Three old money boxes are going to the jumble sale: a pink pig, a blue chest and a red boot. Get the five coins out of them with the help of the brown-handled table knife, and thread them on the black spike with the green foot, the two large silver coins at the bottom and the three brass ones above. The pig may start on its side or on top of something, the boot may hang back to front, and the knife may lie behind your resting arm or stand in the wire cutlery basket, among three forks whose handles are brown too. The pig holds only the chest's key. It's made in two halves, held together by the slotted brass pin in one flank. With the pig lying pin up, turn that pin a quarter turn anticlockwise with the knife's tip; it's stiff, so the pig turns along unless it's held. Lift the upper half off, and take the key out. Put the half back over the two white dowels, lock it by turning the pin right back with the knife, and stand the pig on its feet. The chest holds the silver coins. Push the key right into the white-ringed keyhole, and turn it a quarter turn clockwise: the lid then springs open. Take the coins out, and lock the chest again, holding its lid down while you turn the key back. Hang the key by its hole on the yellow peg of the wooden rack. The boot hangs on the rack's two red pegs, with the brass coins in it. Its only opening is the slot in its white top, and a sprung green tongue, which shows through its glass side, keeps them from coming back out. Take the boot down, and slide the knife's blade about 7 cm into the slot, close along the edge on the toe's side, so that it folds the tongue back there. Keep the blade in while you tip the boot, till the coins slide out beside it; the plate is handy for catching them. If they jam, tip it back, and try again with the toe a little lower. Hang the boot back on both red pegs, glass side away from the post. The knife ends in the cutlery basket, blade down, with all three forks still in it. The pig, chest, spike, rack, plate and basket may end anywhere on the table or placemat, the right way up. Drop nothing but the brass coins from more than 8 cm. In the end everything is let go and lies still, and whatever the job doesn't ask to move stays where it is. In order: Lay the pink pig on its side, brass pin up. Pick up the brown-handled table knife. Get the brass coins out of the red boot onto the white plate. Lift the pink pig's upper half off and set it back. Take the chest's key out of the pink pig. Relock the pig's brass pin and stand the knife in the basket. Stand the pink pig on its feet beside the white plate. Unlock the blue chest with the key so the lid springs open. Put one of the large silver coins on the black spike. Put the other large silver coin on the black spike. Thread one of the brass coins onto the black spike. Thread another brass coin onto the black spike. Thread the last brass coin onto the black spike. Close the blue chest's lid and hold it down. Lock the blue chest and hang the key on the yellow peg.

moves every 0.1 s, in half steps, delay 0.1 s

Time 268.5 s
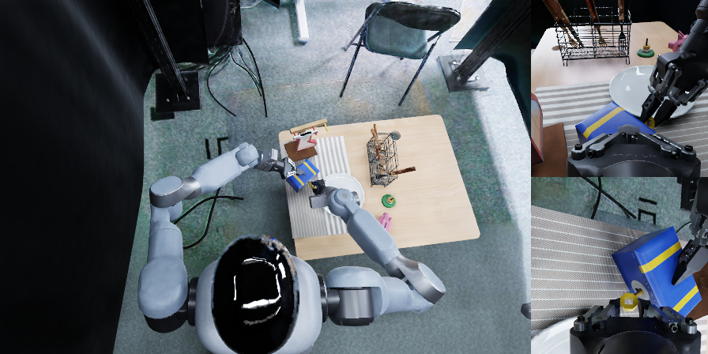C572 R550842352486585551481448583024e611755242 L543830360582557495494501400000e422747309

R498496501526500472490 L497504497
R498498501526500472490 L497504497
R498498501526500472490e465536471 L497504497
R498496501526500472490e455542464 L497504497
R498498501526502472490 L497504497
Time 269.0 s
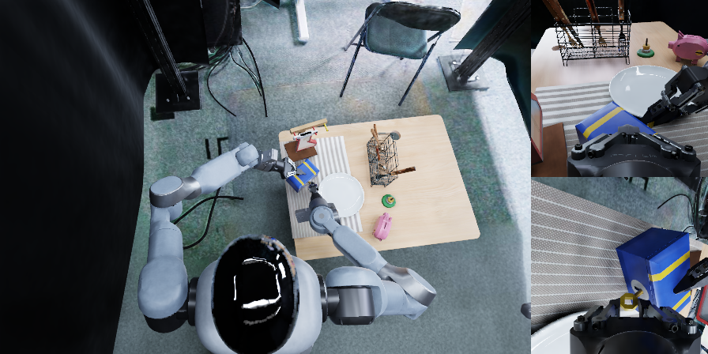C572 R551841352506572569465437569024e605760237 L543830360582557495494500400000e421747309

R498498501526502472490 L497504497
R498498501526500472490e450536466 L497504497
R499498503526500472490e438540454 L497504497
R500498500524502475490 L497504499
R501498502524500473490 L497506499
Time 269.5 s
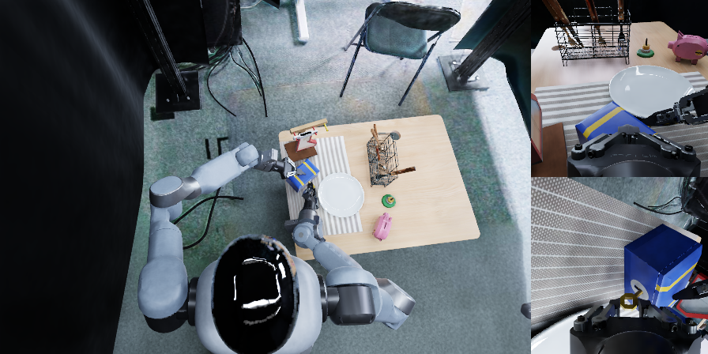C572 R551840352521553582450434556024e595768230 L543830360582557495494500400000e421747309

R501500502515500483490e439526456 L497504499
R500500500505502496490e469512476 L497504499
L497504499
L497504499
L497504499
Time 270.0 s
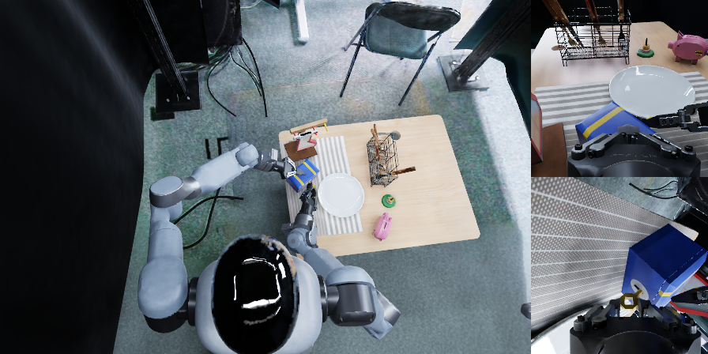C572 R551840352526544586444434550024e585773223 L543830360582557495494500400000e421747309

L497504499
R500500500490500513490 L497504499
R501502497479500523490 L497504499
R504498494487498516490e495494467 L497504499
R509498490e473502455 L497504499
R510500487 L497504499
R504500494 L497504499
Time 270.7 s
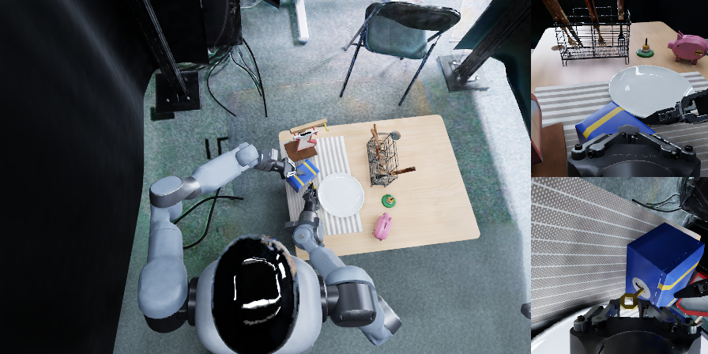C572 R552840351521553582451433556024e585772219 L543830360582557495494500400000e421747309

Re487502490 L497504499
Re487504490 L497504499
L497504499
L497504499
L497504499
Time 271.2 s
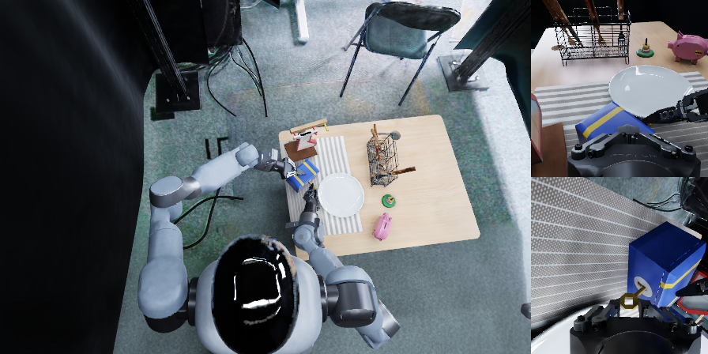C572 R552840351521553582451433556024e583772216 L543830360582557495494500400000e421747309

L497504499
L497504499
R507500491 L497504499
R515500483 L497504499
R522494474e489490457 L497504499
R526488472e483488447 L497504499
R520468470503484492490 L497504499
R513448473508464484490 L497504499
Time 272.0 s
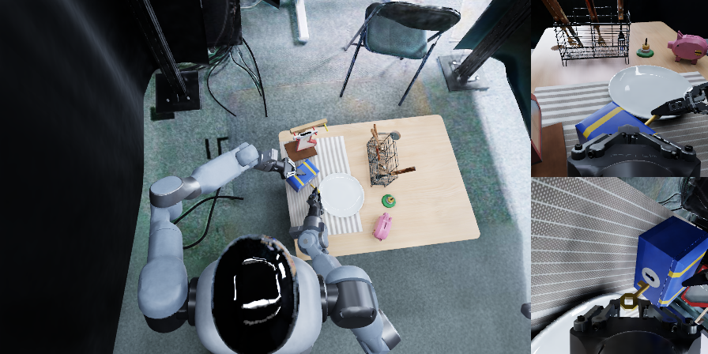C572 R556838346519553583449433554024e584768210 L543830360582557495494500400000e420746309

R507436491512450476490 L466472501
R497434510511446474490e595428507 L432440504
R496432534510446470490e590436535 L415418513
R498434548507446469490 L426410508
R503432561505448465490 L424416505
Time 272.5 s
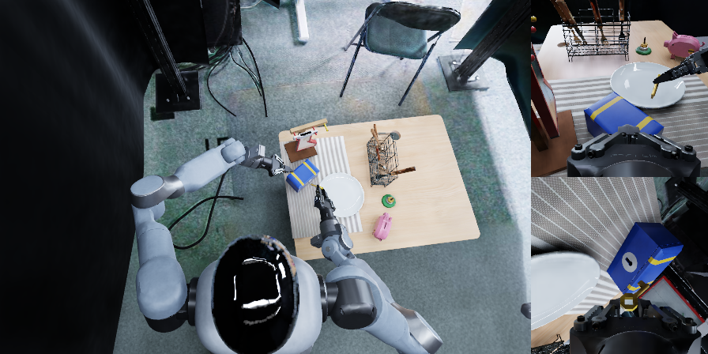C572 R555823347490545589419445519024e606752211 L528822361581559495494499400000e408741307

R508430568503450464490 L421418508
R513430575497452460490 L460442508e460486482
R524428581494456457490 L495470504e489504489
R528428601492462460490 L513486495
R533434614491470461490 L506490500
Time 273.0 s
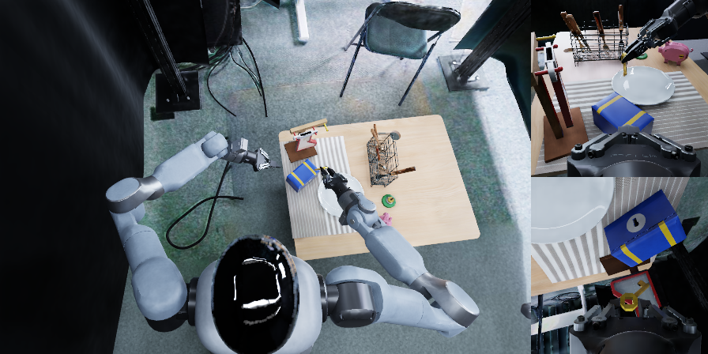C572 R557808364469556577405475480024e623737232 L516811361581559495494500400000e396736303

R534444622491480467490 L506488504
R530450622492488475490 L506488504
R512470592497496486490e488506587 L506488504
R500484565e493492563 L506488504
R498500527 L506488504
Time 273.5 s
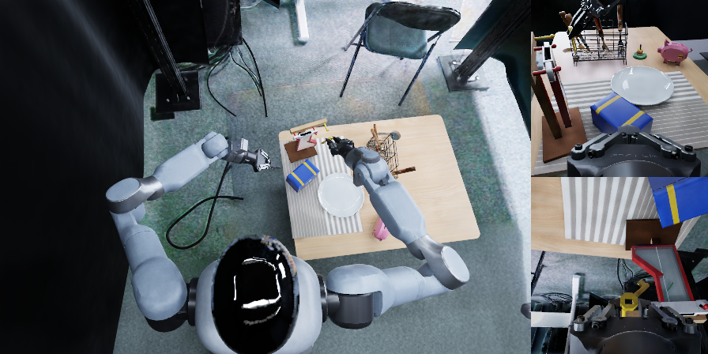C572 R561798389472567569406494467024e622738255 L516811361581559495494500400000e396736303

R505498511 L503490503
R505502502 L503494503
R504502500 L503494501
R504502500 L501496502
L501496502
L502496504
L500496504
L499496503
L499496503
L502496504
L502496504
L502496504
L500496504
L500496504
L501496502
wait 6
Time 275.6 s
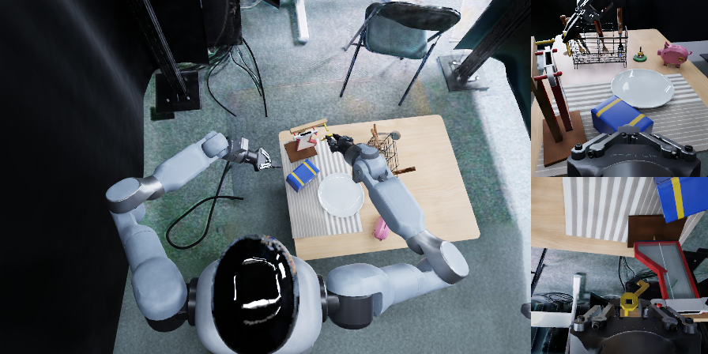C572 R562798391473567569405495468024e621738259 L516810361581558495494500400000e396736303

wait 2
R498500505
R497502510497498499490
R496504512e502486521
R497506514e505480522
R501504513
R497502514
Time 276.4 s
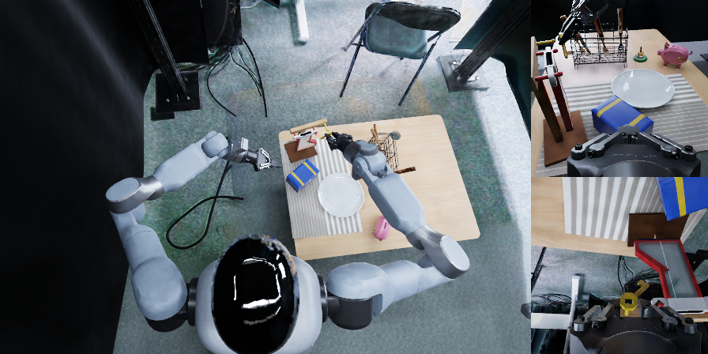C572 R561798393473568568406495467024e622736262 L516810362581558495494500400000e396736303

R493500516
R491502515e499488524
R493502514e501482523
R497500514
R497500510
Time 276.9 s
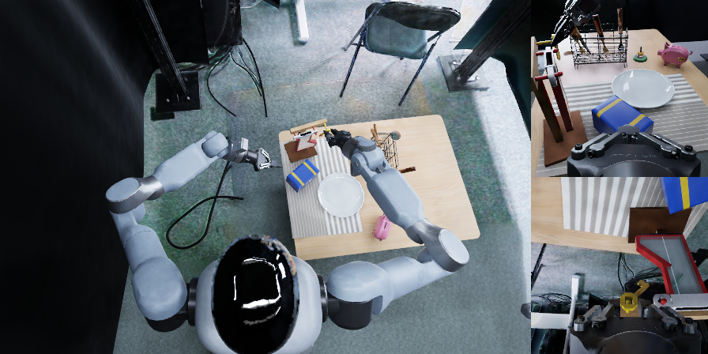C572 R560798397473568568406495467024e621734266 L516809362581558495494500400000e396736303

R493502509
R494502511e499488520
R495502509e501482519
R500500506
hold
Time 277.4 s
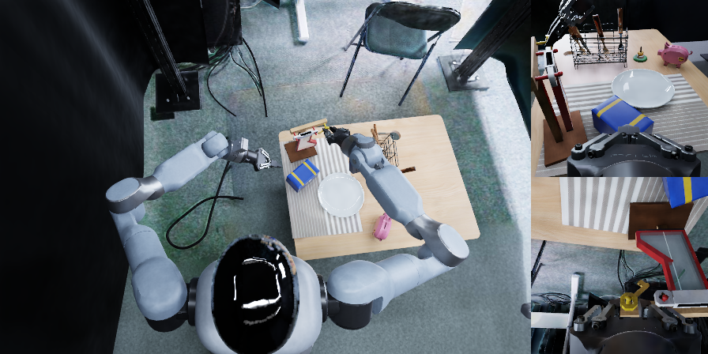C572 R559799399473568568406495467024e621733269 L516809362581558495494500400000e396736303

hold
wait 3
R496502502496502500490
R496504506491504499490
R496500506496502500519
R500498504500502500519e501492508
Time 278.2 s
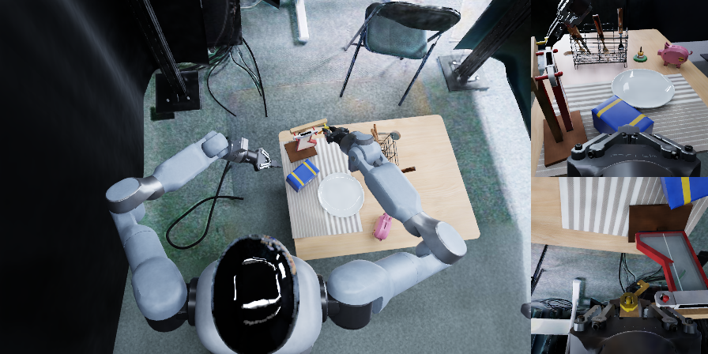C572 R559799400474571566405494469024e620733271 L516809362581558495494500400000e396736303

R502500499500502500517e503490503
R504500498499500498505
hold
hold
hold
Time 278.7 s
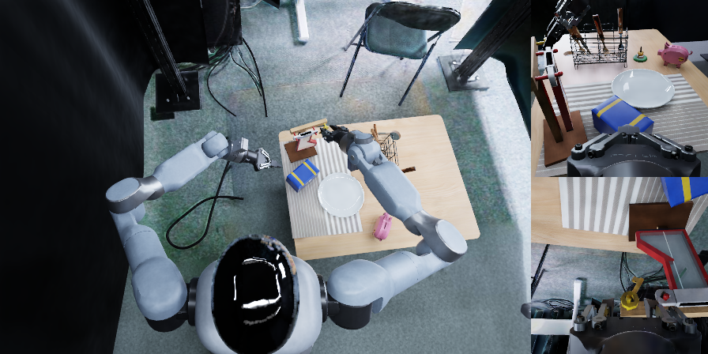C572 R559799400475571566405494469041e621731271 L516809362581558495494500400000e396736303

R508482482
R514464466
R516454459
R511454457e530446468
R504474473e519460484
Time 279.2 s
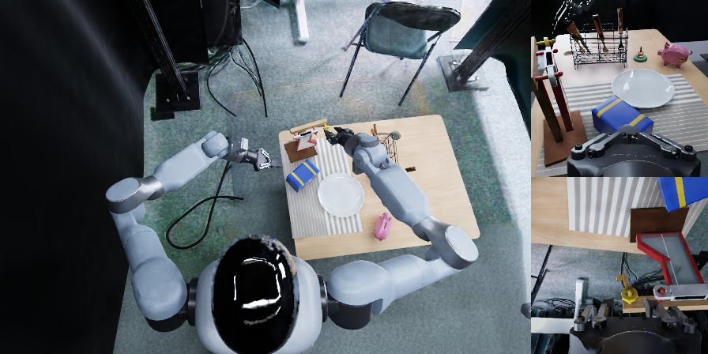C572 R562793394475571566405494470041e624727267 L516809362581558495494500400000e396736303

R500488494
R495500498
hold
hold
hold
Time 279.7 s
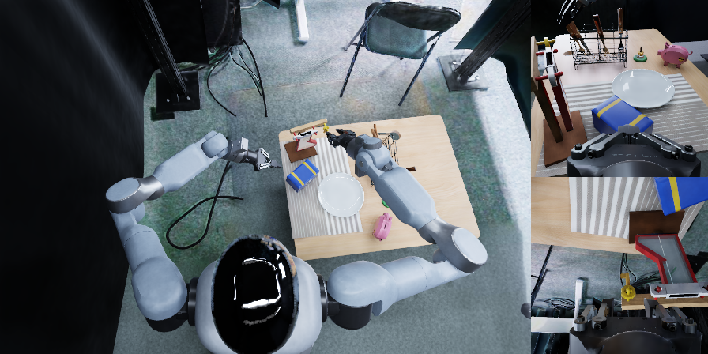C572 R562791392475571566405495469041e626723265 L516809362581558495494500400000e396736303

hold
hold
hold
hold
L500500500500500500540
L500500500500500500540
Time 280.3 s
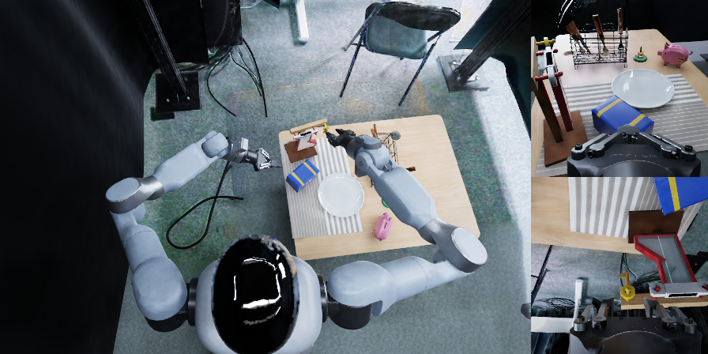C572 R562790392475571566405495469041e626723265 L516809362581558495494500400007e396736303

L500500500500500500540
L500500500500500500533
L500500500500500500521
L500500500500500500511
hold
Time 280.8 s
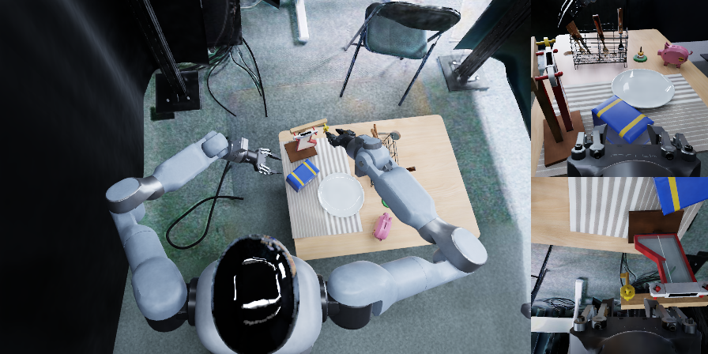C572 R562790392475571566405495469041e626723265 L516809362581558495494500400057e396736303

hold
hold
hold
hold
hold
